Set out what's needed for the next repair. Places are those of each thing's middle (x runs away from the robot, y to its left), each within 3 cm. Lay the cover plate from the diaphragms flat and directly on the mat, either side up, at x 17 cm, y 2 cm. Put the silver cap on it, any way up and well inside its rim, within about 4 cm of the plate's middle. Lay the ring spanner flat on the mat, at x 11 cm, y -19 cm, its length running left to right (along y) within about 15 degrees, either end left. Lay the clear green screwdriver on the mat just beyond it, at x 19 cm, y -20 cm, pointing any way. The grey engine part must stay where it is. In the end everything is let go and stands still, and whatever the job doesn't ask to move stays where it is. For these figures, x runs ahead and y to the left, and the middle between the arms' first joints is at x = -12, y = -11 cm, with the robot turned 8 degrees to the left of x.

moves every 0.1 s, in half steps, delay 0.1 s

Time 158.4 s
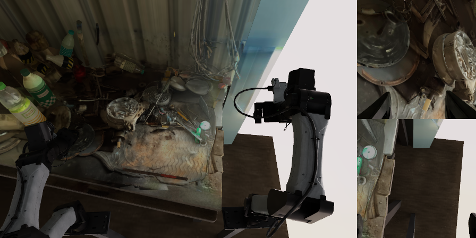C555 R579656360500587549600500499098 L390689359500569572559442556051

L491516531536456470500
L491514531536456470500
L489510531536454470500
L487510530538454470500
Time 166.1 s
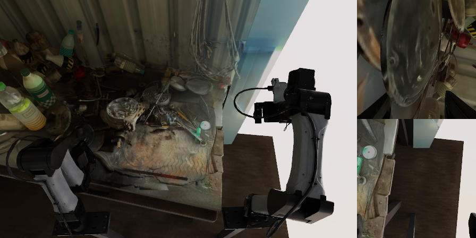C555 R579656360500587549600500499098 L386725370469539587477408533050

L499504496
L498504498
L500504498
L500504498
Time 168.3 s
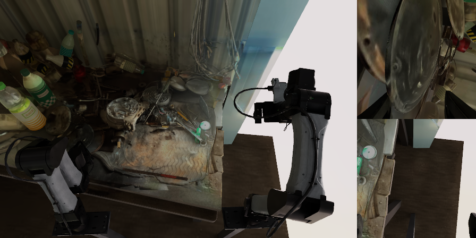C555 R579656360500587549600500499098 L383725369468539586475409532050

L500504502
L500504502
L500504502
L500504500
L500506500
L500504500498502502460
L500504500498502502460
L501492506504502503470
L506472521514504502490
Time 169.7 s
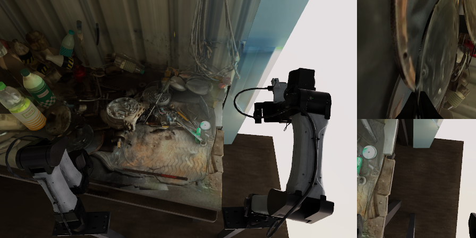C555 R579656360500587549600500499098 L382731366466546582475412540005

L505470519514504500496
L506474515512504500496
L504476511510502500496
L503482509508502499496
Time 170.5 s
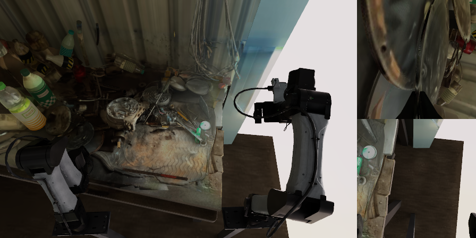C555 R579656360500587549600500499098 L383728368467542585476410535004

hold
hold
hold
hold
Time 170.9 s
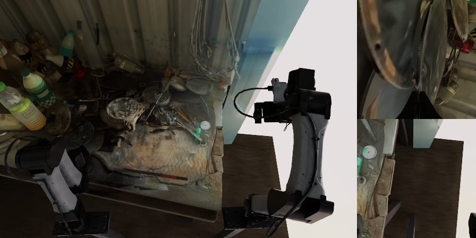C555 R579656360500587549600500499098 L383727368467541585476409535004

hold
L507500483
L516498468
L522494455
L521490449
L514458456
L507430461500492502497
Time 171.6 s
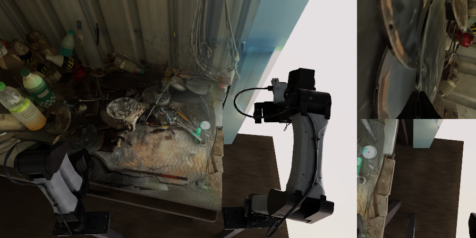C555 R579656360500587549600500499098 L387724364470540586477409535004

L502412454495500505497
L502436440478506508497
L509476426455520515498
L519486424446534519498
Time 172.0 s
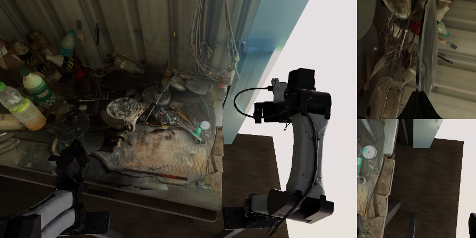C555 R579656360500587549600500499098 L389697361470520593479403514003

L543490424448542521498
L571488427454548521498
L595520445459548515498
L604552461460542511498
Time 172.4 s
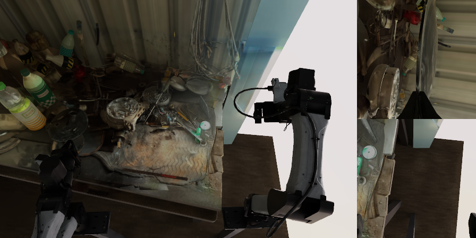C555 R579656360500587549600500499098 L394683351482523596492403522003

L595560468466532510498
L580538473478518510498
L563512478490508509498
L557500485497502506498
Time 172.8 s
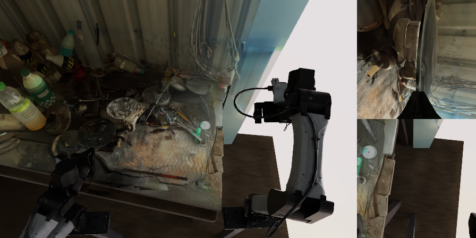C555 R579656360500587549600500499098 L414690346508537593505407536003

L527494495499494504498
L527492496501492504498
L537484498504494503498
L562480496506502501498
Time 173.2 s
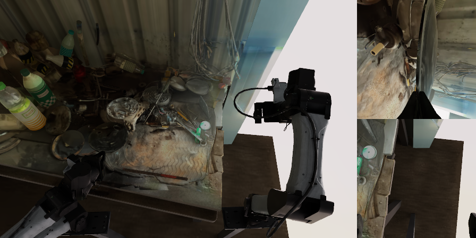C555 R579656360500587549600500499098 L424692343514540591511408539003

L545480500506500499498
L541486507507496497498
L547492510507498497498
L561498508507502497498
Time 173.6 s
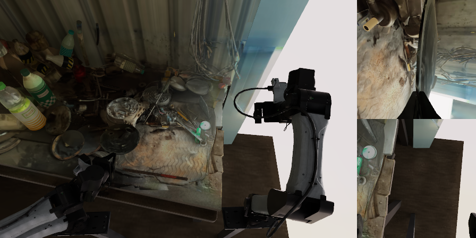C555 R579656360500587549600500499098 L435693342520540589515408537003

L569514514505504495498
L563520521506502491498
L558528526506500489498
L556544526506502489498
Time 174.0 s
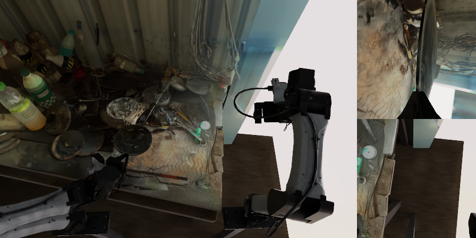C555 R579656360500587549600500499098 L446697343526541588518409537003

L555552524504504489498
L553548521504504487498
L540526517504504487498
L524522512506502487498
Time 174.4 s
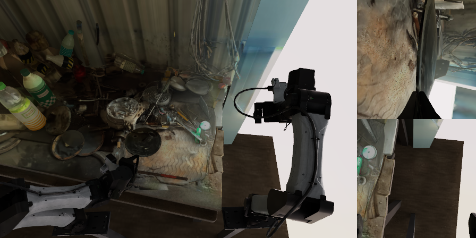C555 R579656360500587549600500499098 L455708346528541587518409538003

L513524506506500489498
L505538505
L498534502
L498524502
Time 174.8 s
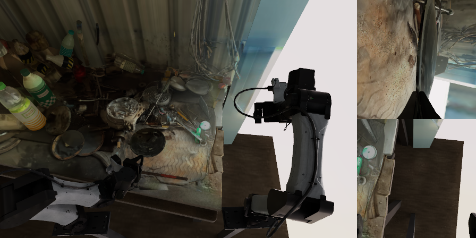C555 R579656360500587549600500499098 L458712348531538587514408536003

L496520501
L494528499
L489534496
L489532496
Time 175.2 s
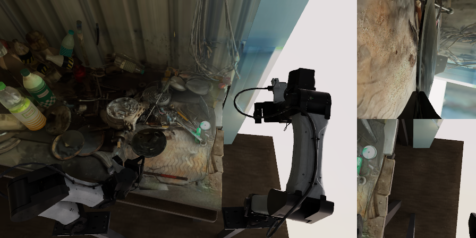C555 R579656360500587549600500499098 L459713348532536587512407535003

L490530498
L490528498
L489524496
L489520496
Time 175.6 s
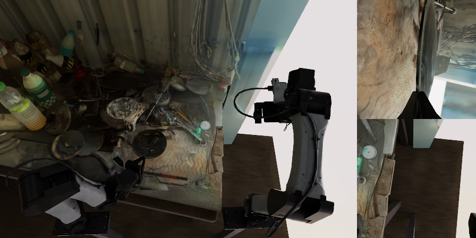C555 R579656360500587549600500499098 L459716348532536587511407534003

L489518496497498506498
L487520496497498508498
L487522496497498508498
L487522496497498508498
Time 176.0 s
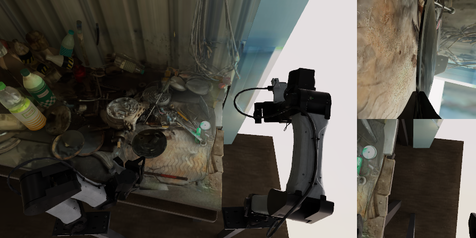C555 R579656360500587549600500499098 L459716348533535588510406534003

L487520496497498508498
L490512498497498506498
L494504499
L496504501
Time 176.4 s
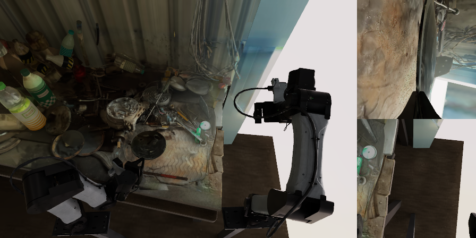C555 R579656360500587549600500499098 L458718348532537587513407535003

L496502501
L496502501
hold
hold
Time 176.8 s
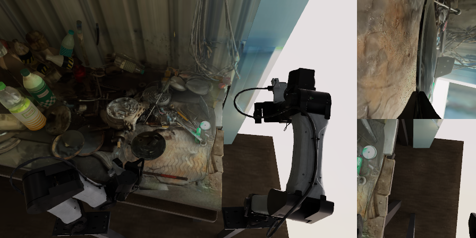C555 R579656360500587549600500499098 L458718347531538587514408536003

L500506502500498498540
L500516502500498498540
L500524500500500500534
L500534498497502504509
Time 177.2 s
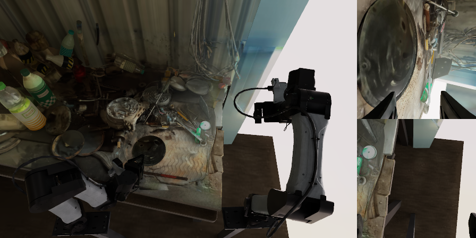C555 R579656360500587549600500499098 L458719348531537588512407535043

L500528498498502502505
L499526496
L499528496
L497530495
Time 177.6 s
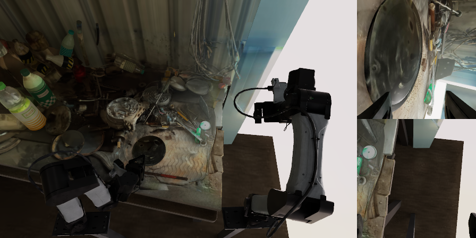C555 R579656360500587549600500499098 L458722348531536588511407534050

L497528495
L497520493
L497516493
L495516493497502506500
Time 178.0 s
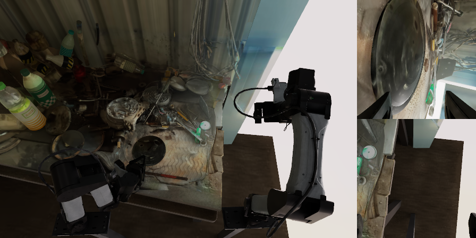C555 R579656360500587549600500499098 L458723349531535588510406534050

L493518493495502507500
L493520493495502507500
L493520495495502507500
L495520493495504507500
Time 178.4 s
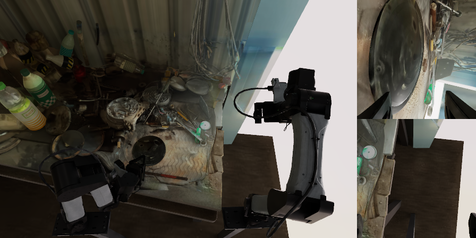C555 R579656360500587549600500499098 L458723348531535588510406534050

L497514495497504506500
L503506496
L504502499
hold
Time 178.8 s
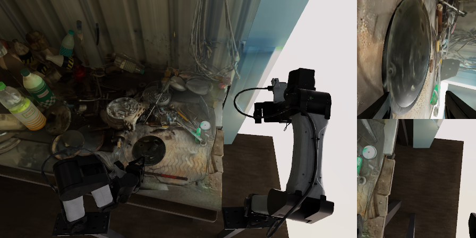C555 R579656360500587549600500499098 L457725348530537588513407535050

hold
hold
hold
hold
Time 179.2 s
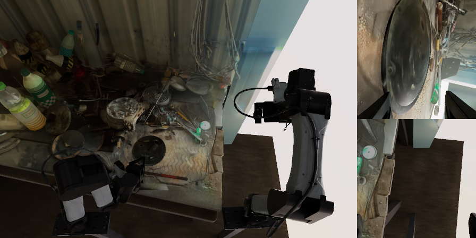C555 R579656360500587549600500499098 L458725348531537587513407535050

hold
hold
L494500485500498498515
L487500467500498498515
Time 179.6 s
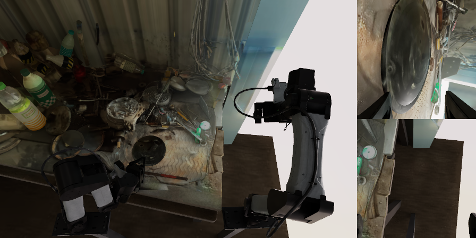C555 R579656360500587549600500499098 L458725348532537587513407535053

L482476462494504509509
L479450466491508519500
L466422488488514533500
L453426502484520548500
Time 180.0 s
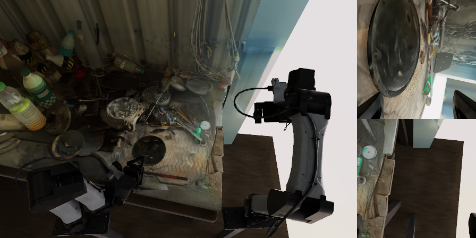C555 R579656360500587549600500499098 L458715344536535587512406533065

L429476514477524561500
L416516516474526567500
L413542511471528564500
L449536499476528547500
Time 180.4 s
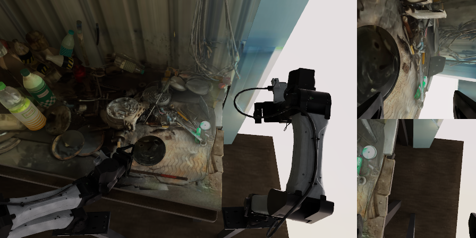C555 R579656360500587549600500499098 L447703350533544584529411535065

L461506505482530533500
L459486515487530528500
L442470531491528527500
L462470522497526520500
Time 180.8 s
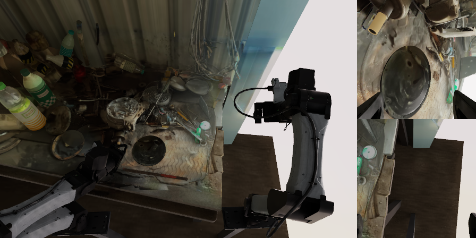C555 R579656360500587549600500499098 L435706353529559575548423542065

L467472517496530522500
L460478520494530523500
L442470533493528527500
L459470527497524520500
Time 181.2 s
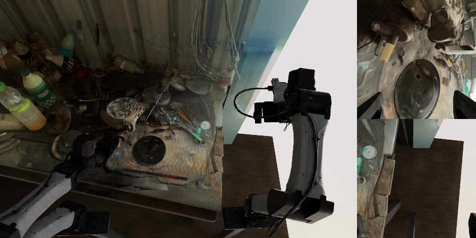C555 R579656360500587549600500499098 L426703358529566569560431541065

L463474526496528522500
L458478529496528524500
L440474543496526526500
L458476533499522520500
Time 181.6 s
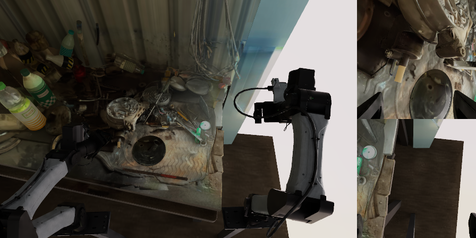C555 R579656360500587549600500499098 L417701364527572563570440538065

L461480536499524520500
L461486540496526524500
L444486557495524528500
L458486544499518520500
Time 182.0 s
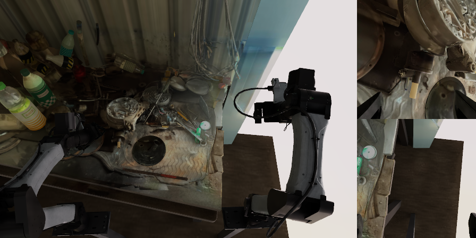C555 R579656360500587549600500499098 L409700371525578557580450533065

L460490542498518522500
L458496546498520522500
L446496566498520526500
L455496551498516522500
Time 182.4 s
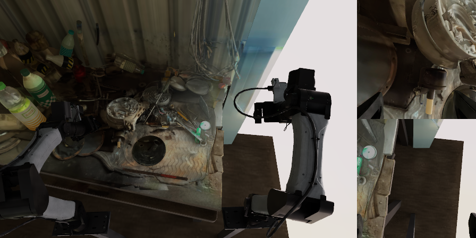C555 R579656360500587549600500499098 L402701379522582553587459527065

L455496549498516524500
L450496552496516526500
L438498566495518530500
L447500550496512526500
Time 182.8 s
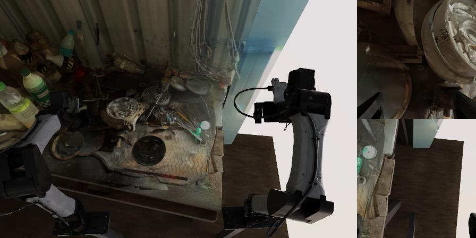C555 R579656360500587549600500499098 L396701388519585549593469519065

L448504544494514525500
L446502545493514527500
L434502564493516529500
L446502545494512525500
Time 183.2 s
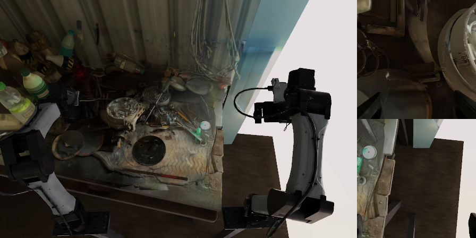C555 R579656360500587549600500499098 L389703398513588545597480512065

L446506542492512525500
L446504544489514527500
L435504560491516531500
L446506542492512525500
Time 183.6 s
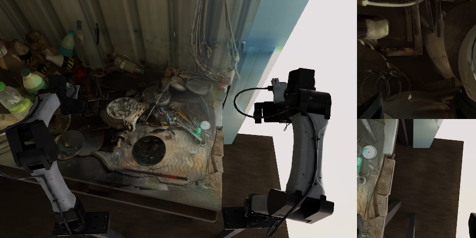C555 R579656360500587549600500499098 L381704408506590542600492504065

L447514536490512525500
L447514536488512524500
L445512549492512525500
L452514532490508521500
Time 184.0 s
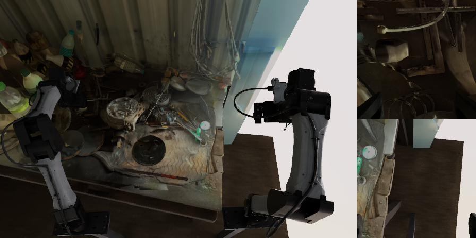C555 R579656360500587549600500499098 L374706417499592540600503497065

L465524514489504514500
L474526508492502509500
L480526509495500505500
L482524509
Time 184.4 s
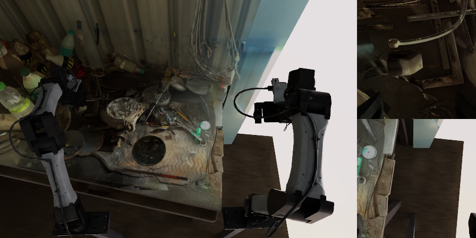C555 R579656360500587549600500499098 L371710421495593537599509492065

L482518511
L484512511501496506500
L484508513503496507500
L483508515503496505500
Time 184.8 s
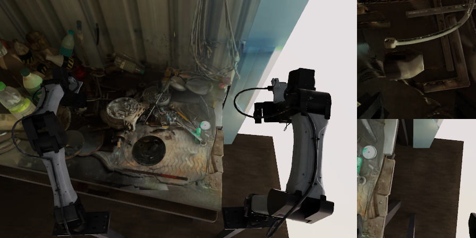C555 R579656360500587549600500499098 L370714421495594535599509491065

L483512517503496505500
L485512516
L486506512
L486496512503498505500
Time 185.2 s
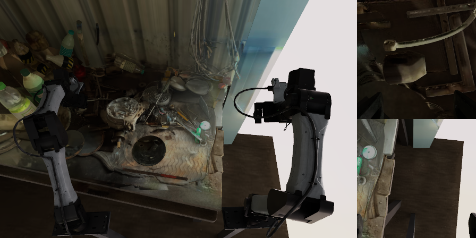C555 R579656360500587549600500499098 L369716422494594534599509491065

L486492512503498505500
L488492510503496505500
L489496506
L489500502
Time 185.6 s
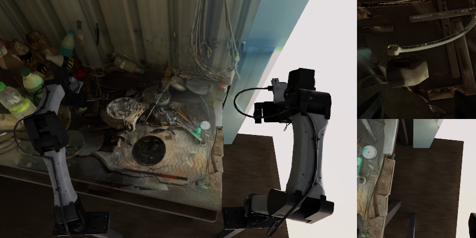C555 R579656360500587549600500499098 L369716423493593536599511491065

L493500503
L496500501
hold
hold
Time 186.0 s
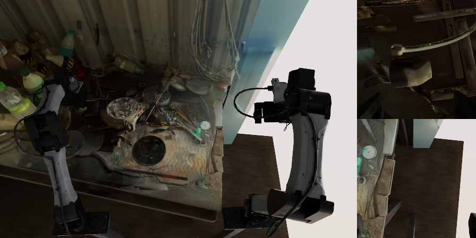C555 R579656360500587549600500499098 L368716423492593535599512492065

hold
L495516507501490508500
L489536514501478518500
L489552518501480518500
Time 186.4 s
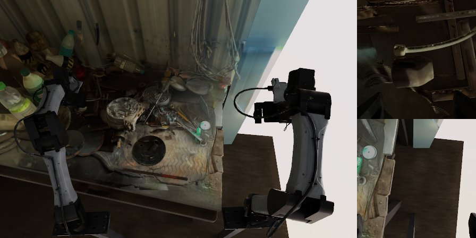C555 R579656360500587549600500499098 L367716424489593536599513495065

L493562515498486514500
L502560513497492508500
L505540509497496504500
L507526509
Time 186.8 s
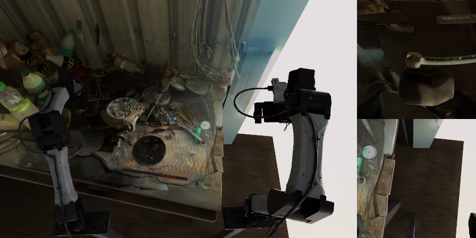C555 R579656360500587549600500499098 L364724426481592534598519504065

L507522509
L506522511
L507524509
L505526507
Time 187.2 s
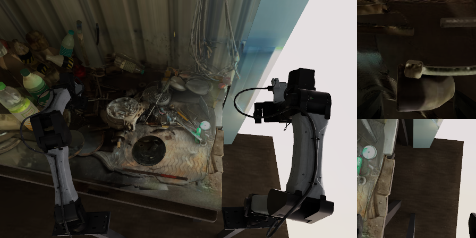C555 R579656360500587549600500499098 L363726428480592535598520505065

L505526505
L505524505
L510520504
L510514502
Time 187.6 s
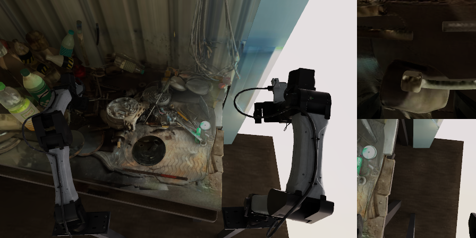C555 R579656360500587549600500499098 L363729429480591535598520505065

L510510500
L511510498
L511508498
L511508498
